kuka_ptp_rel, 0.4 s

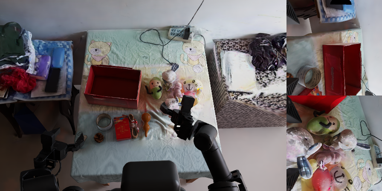R joints -4 -23 11 -120 -74 47 -52, 508 -160 76, 71 13 -69, -8 -96 -27, 95. L joints 30 17 37 -149 15 64 -38, 370 332 134, 76 -25 -60, -29 -96 3, 108. Camera -3 18 1280, 43 -2 -90, -4 -100 1

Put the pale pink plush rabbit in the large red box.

R: PTP_REL {A1 -1.30, A2 0.44, A3 1.12, A4 2.60, A5 1.60, A6 -0.76, A7 1.57}
R: GRIP(89.9)
